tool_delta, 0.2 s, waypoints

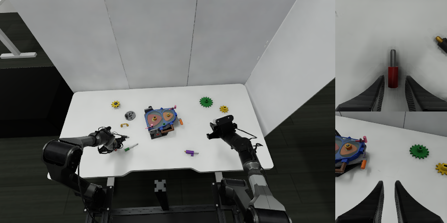R 203 761 432, -32 54 78, 93 0 38, 13. L -317 941 393, -10 98 18, 86 -1 51, 26. Camera 970, -2 83 56, 100 2 0

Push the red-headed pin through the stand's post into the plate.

R500500500500500500499 L499499510501499500501
